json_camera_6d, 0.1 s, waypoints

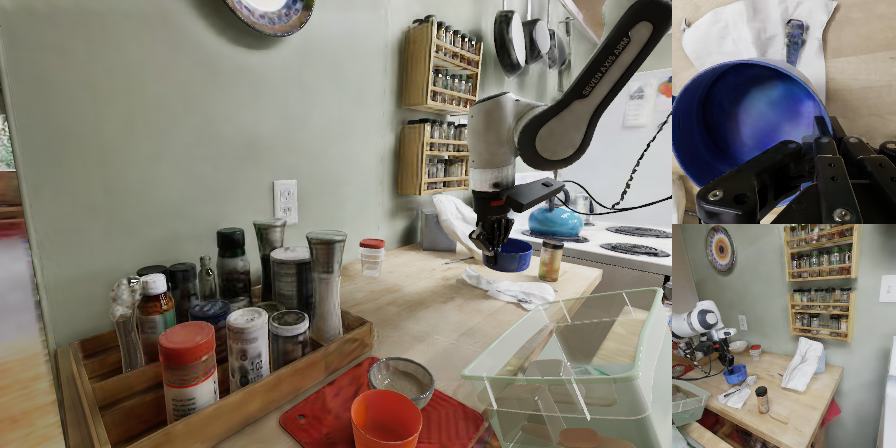R 354 79 735, 17 93 33, -84 31 -44, 4. Camera 310, 1 -98 -19
{"arm": {"position": [0.354, 0.079, 0.735], "rotation": [0.514, 0.199, -0.834, -0.841, 0.309, -0.445], "gripper": 0.004}}

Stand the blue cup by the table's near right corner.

{"arm": {"position": [0.366, 0.040, 0.774], "rotation": [0.483, 0.192, -0.854, -0.862, 0.276, -0.425], "gripper": 0.000}}
